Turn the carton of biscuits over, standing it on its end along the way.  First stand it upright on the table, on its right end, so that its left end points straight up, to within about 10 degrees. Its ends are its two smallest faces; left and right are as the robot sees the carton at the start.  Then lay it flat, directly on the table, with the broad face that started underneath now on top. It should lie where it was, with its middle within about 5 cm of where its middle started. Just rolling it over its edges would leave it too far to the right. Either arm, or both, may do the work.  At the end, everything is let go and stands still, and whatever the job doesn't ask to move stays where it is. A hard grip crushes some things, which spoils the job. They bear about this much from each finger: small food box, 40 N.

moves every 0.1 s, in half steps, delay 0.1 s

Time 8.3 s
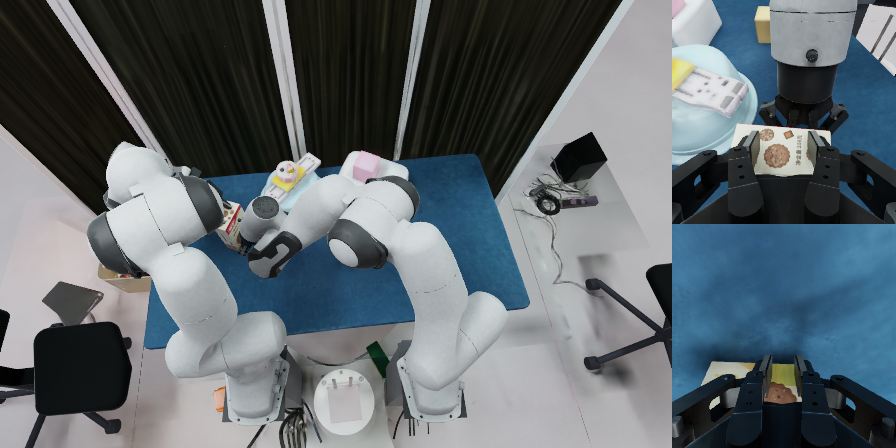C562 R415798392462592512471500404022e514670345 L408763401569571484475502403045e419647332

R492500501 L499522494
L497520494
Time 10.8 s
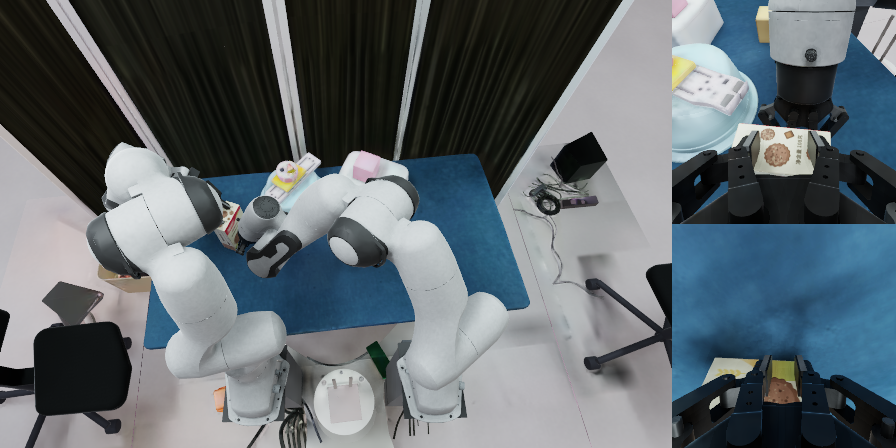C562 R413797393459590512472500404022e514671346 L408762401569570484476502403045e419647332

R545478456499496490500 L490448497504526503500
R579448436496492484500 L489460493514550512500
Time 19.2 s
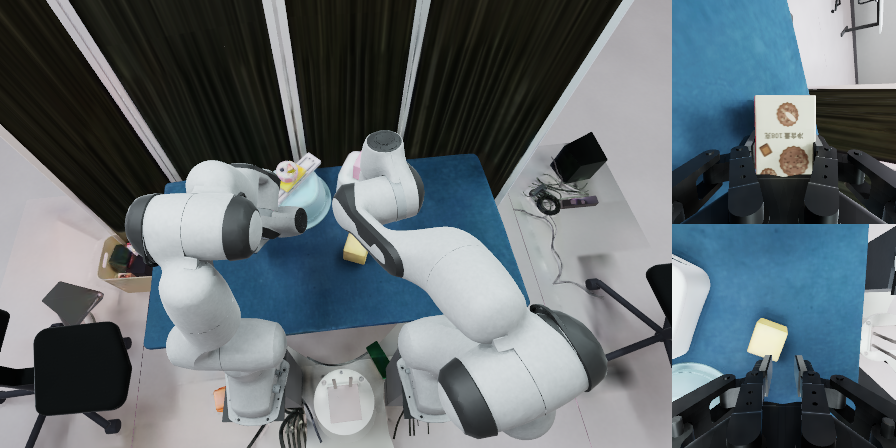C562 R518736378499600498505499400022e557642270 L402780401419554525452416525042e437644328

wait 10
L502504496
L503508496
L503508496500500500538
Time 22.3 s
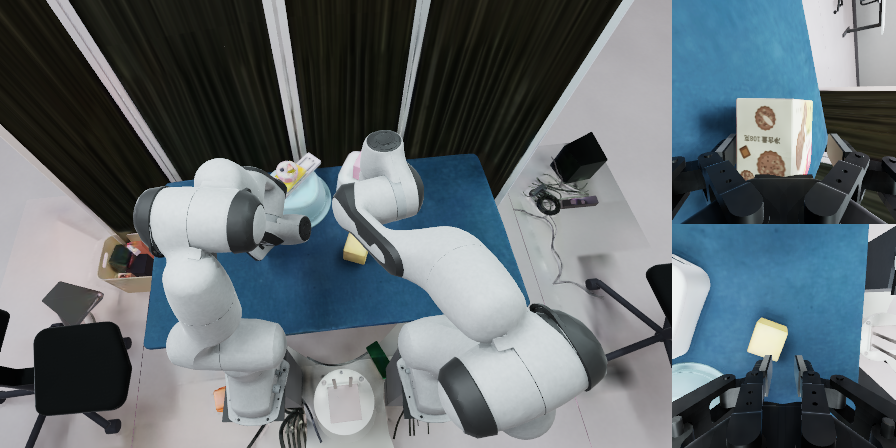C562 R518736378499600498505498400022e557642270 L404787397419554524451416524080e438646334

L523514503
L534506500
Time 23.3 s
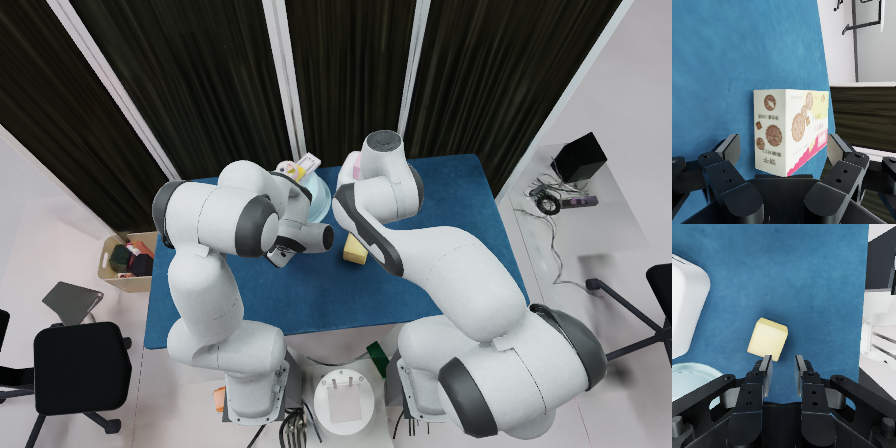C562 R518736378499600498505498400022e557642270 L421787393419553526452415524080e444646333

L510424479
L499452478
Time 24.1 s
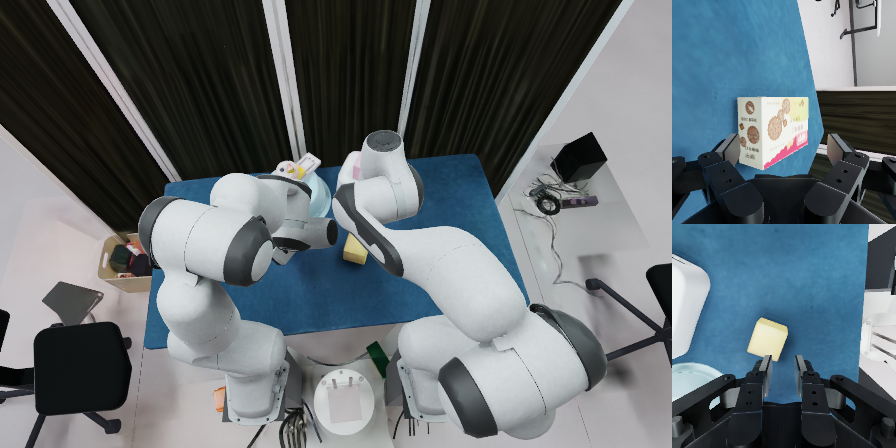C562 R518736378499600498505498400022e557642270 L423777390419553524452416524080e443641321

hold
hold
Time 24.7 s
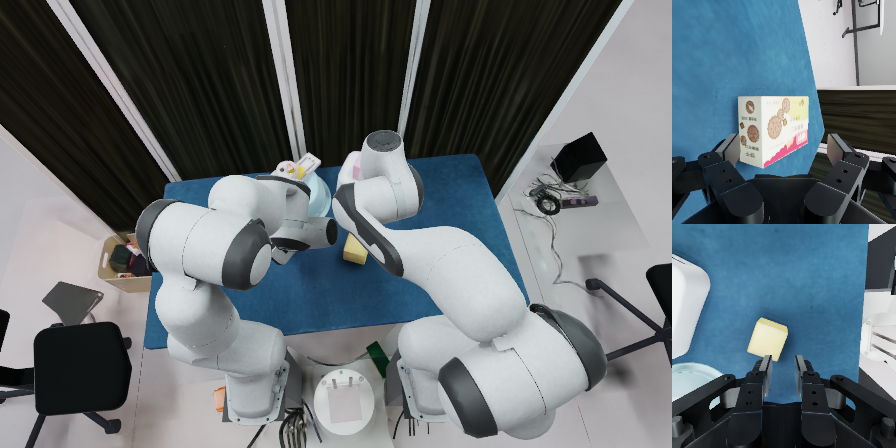C562 R518736378499600498505498400022e557642270 L423776390420554525451416525080e443641319

hold
hold
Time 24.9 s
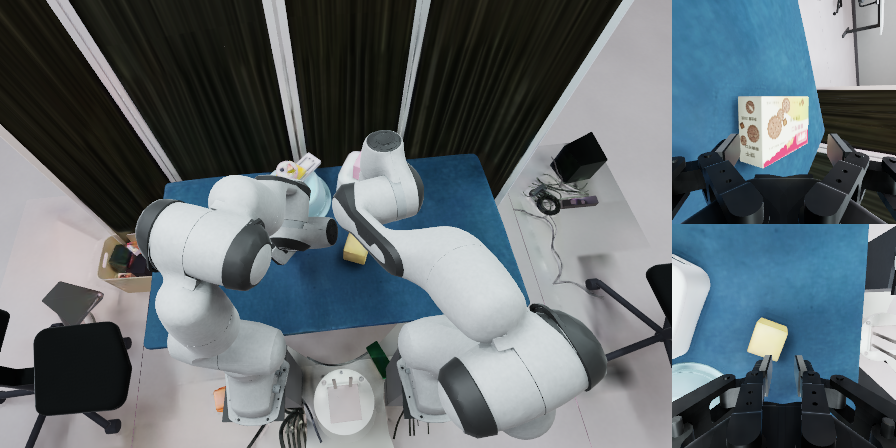C562 R518736378499600498505498400022e557642270 L423776390420554525451416525080e443641319

hold
hold
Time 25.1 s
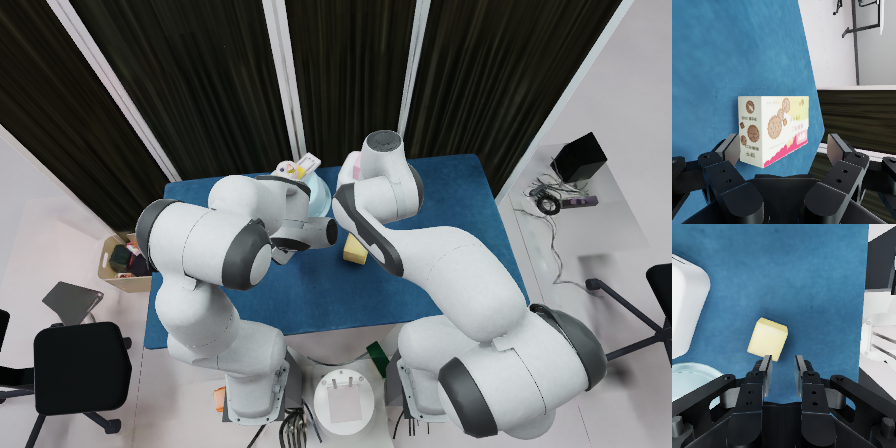C562 R518736378499600498505498400022e557642270 L423776390420554525451416525080e443641319

hold
hold
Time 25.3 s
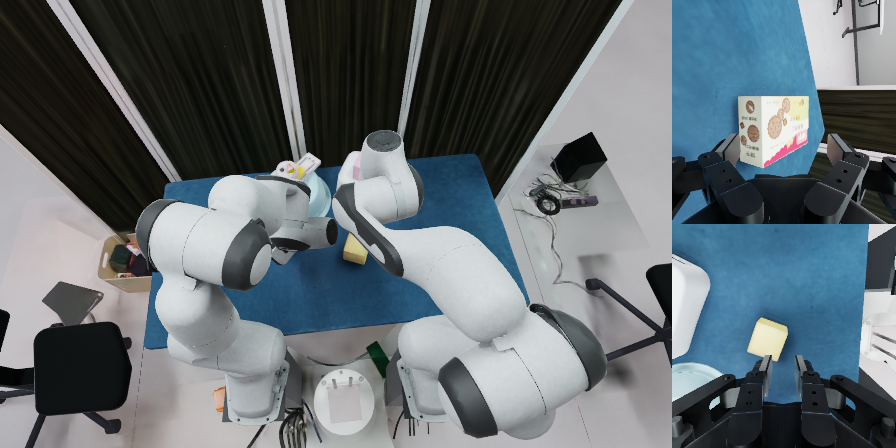C562 R518736378499600498505498400022e557642270 L423776390420554525451416525080e443641319

hold
hold
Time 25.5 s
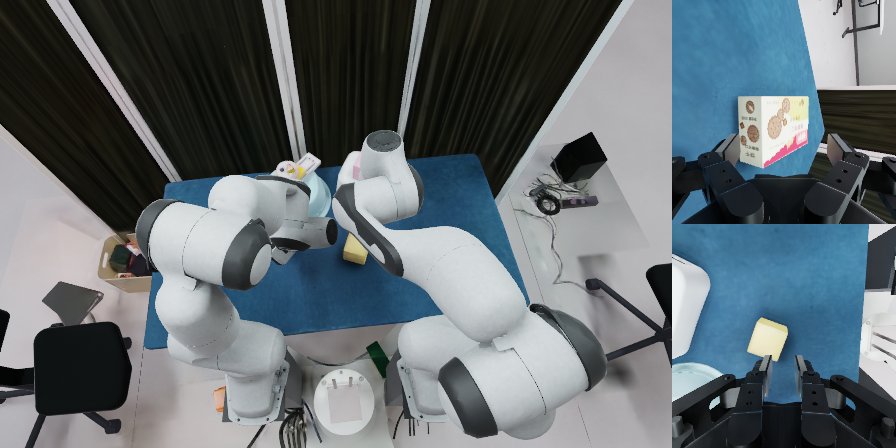C562 R518736378499600498505498400022e557642270 L423776390420554525451416525080e443641319

hold
hold
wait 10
done
